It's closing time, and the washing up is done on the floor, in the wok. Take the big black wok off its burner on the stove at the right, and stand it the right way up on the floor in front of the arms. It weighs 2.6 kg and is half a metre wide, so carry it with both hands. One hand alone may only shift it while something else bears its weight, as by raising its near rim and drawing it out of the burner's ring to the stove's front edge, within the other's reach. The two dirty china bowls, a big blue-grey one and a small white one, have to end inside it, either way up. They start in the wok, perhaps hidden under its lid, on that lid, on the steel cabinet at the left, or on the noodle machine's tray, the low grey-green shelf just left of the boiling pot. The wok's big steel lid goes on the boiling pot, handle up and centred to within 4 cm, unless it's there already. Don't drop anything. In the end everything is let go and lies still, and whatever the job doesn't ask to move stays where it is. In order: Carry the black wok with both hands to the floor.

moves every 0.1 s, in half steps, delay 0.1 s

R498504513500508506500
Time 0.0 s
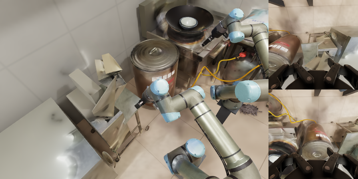C551 R613707520468588534429501430087 L484706390467588535428500431087

R496508525500516511500
R493516548498530518500
R491520561499538523500
R492522571498544527500
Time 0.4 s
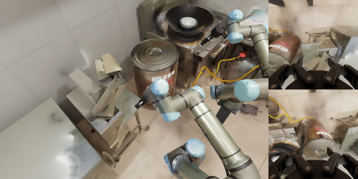C551 R612709525465586538421495439087 L484706390467588535428500431087

R490522570499544528500
R491522572498546527500
R490524570498546527500
R492524571498546527500
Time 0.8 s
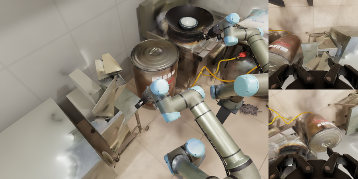C551 R610713538463580548409480464087 L484706390467588535428500431087

R491524572499544528500
R491524572499546528500
R491524572498546527500
R492524571496546528500
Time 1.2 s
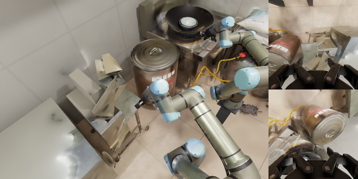C551 R609716551465574558407464490087 L484706390467588535428500431087

R491524572498544527500
R492524571499544528500
R491524572499546528500
R492524571498546530500
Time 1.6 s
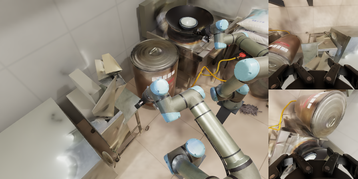C551 R608720564470569566416448516087 L484706390467588535428500431087

R491524572498546527500
R492522571498544527495
R491522572498546527495
R492522571499546528481
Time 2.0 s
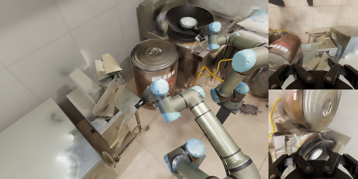C551 R606725577479565573434435539085 L484706390467588535428500431087

R491522572499546528486
R492522571499544528477
R491522572498544527489
R491522572498546527489
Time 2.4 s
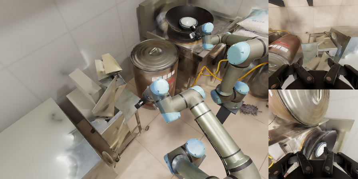C551 R605729589489563577460426555064 L484706390467588535428500431087

R491524572498546527500
R492522571499546528500
R492524571501544527500
R492524571501544527500
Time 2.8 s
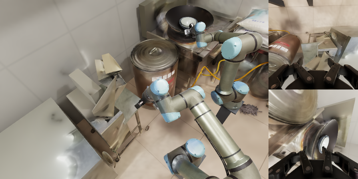C551 R604732602501563578490422562057 L484706390467588535428500431087

R492524568499544525500
R494518555498536521500
R495516544498528518500
R497510523498514510500
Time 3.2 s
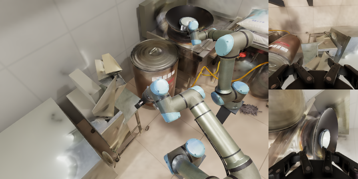C551 R603736613511564576518423562057 L484706390467588535428500431087

R497506511498506504500
hold
hold
hold
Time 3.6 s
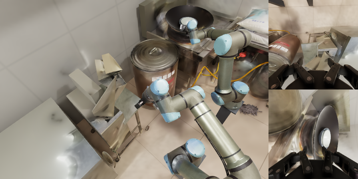C551 R602737615512565575523424561057 L484706390467588535428500431087

hold
R498518516
R498534532
R500548550
R504548554
R506546553
